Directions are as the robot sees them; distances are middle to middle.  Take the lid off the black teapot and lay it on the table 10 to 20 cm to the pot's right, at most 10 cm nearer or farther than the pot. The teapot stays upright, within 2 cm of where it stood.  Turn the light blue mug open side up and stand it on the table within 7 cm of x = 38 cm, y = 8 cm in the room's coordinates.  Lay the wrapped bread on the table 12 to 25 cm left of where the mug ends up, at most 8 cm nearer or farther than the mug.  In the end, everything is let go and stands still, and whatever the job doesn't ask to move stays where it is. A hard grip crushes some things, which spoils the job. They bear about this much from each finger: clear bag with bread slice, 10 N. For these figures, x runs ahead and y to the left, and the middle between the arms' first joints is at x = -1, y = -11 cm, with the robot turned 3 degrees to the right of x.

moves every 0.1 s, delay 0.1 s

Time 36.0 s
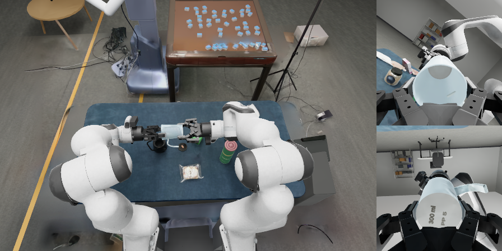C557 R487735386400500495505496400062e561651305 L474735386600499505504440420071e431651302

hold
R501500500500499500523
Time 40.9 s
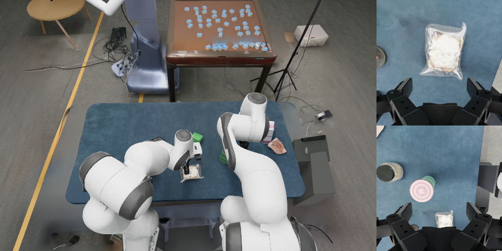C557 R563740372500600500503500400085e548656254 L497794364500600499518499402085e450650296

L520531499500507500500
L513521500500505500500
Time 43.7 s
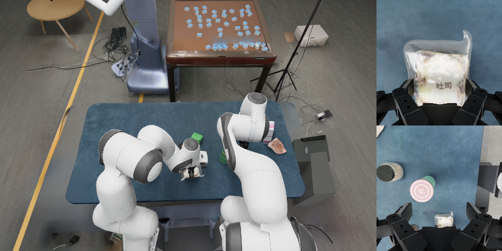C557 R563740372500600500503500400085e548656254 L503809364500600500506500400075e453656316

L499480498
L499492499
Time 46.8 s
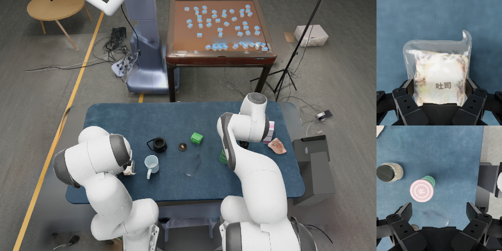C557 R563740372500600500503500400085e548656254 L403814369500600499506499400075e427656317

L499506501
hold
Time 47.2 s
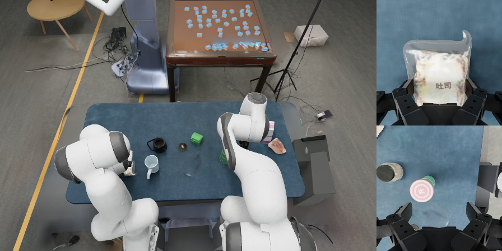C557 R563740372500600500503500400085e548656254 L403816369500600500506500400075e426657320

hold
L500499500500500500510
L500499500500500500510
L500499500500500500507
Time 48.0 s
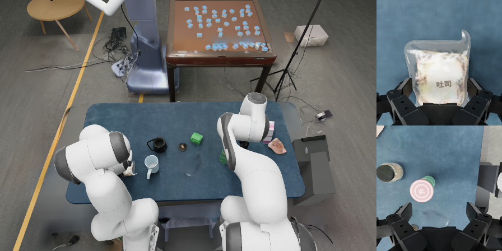C557 R563740372500600500503500400085e548656254 L403816369500600500506500400085e426657319

L501473499
L500463498
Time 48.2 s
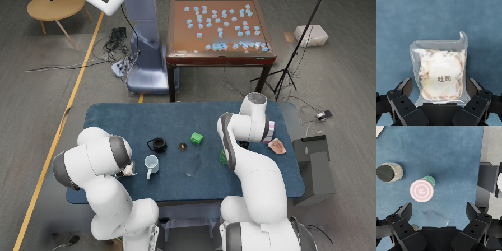C557 R563740372500600500503500400085e548656254 L403809370500600500506500400085e428654312

L500453498
L500449499
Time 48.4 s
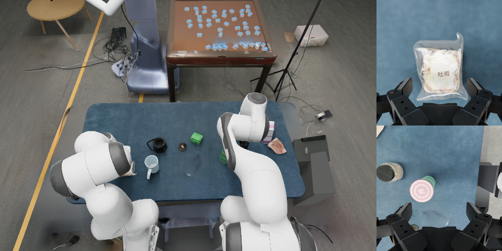C557 R563740372500600500503500400085e548656254 L403802370500600500506500400085e430651303

L500454498
L500471498
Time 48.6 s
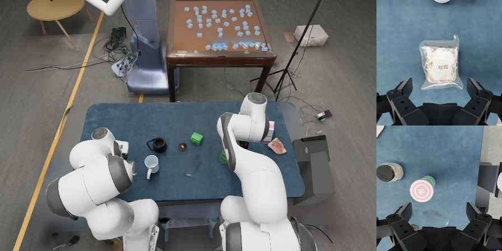C557 R563740372500600500503500400085e548656254 L403791370501600500506500400085e433649291

L499480499
L499492500
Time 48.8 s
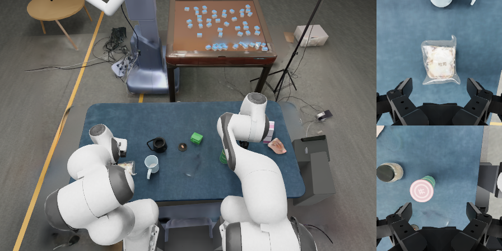C557 R563740372500600500503500400085e548656254 L403785369501600500506500400085e435649284

L499498500
hold
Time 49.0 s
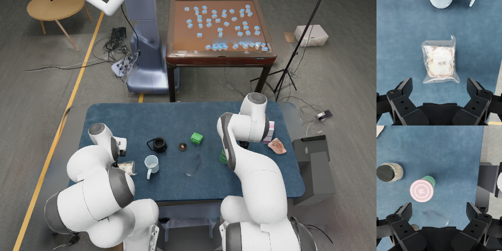C557 R563740372500600500503500400085e548656254 L403783370501600500506500400085e436649283

hold
hold
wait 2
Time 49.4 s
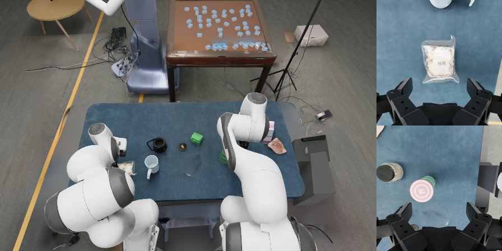C557 R563740372500600500503500400085e548656254 L403784369500600500506500400085e436649283

hold
hold
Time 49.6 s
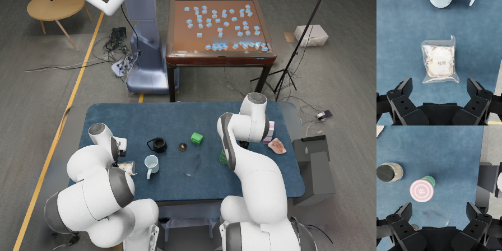C557 R563740372500600500503500400085e548656254 L403784369500600500506500400085e436649283

hold
hold
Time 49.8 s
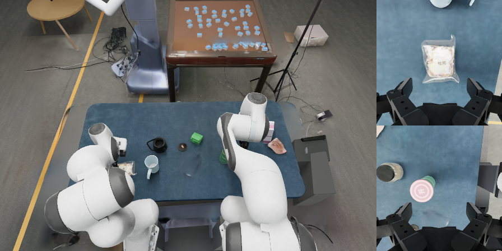C557 R563740372500600500503500400085e548656254 L403784369500600500506500400085e436649283

hold
hold
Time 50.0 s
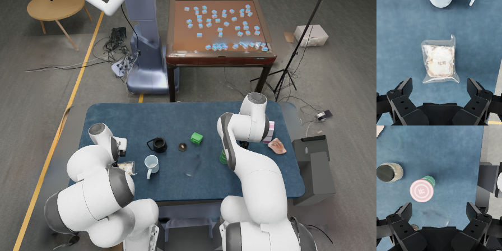C557 R563740372500600500503500400085e548656254 L403784369500600500506500400085e436649283

hold
hold
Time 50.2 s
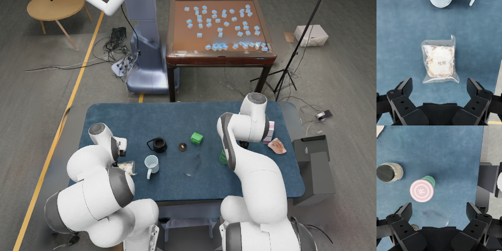C557 R563740372500600500503500400085e548656254 L403784369500600500506500400085e436649283

hold
hold
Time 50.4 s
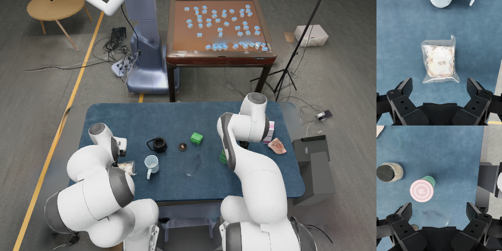C557 R563740372500600500503500400085e548656254 L403784369500600500506500400085e436649283

done
